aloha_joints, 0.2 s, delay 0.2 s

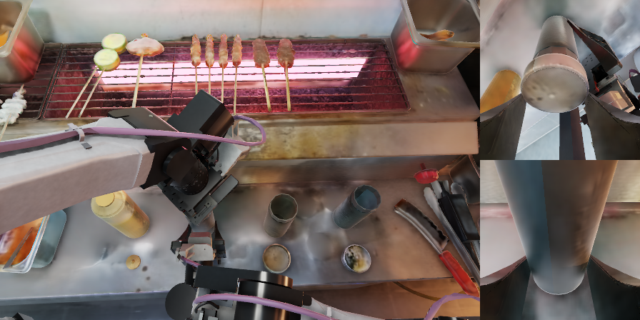R joints 79 167 71 86 78 10, 241 86 27, 100 1 -4, 1 -100 0, 57. L joints -39 101 62 -39 1 6, 244 91 179, 15 -15 -98, -72 -69 -1, 61. Camera 59 9 708, 46 -2 -89, -2 -100 1
[-0.689, 1.758, 1.084, -0.681, 0.016, 0.112, 0.70, 1.375, 2.915, 1.235, 1.500, 1.369, 0.172, 0.66]

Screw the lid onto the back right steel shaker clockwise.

[-0.690, 1.811, 1.091, -0.675, 0.010, 0.114, 0.56, 1.375, 2.915, 1.235, 1.500, 1.370, 0.172, 0.51]
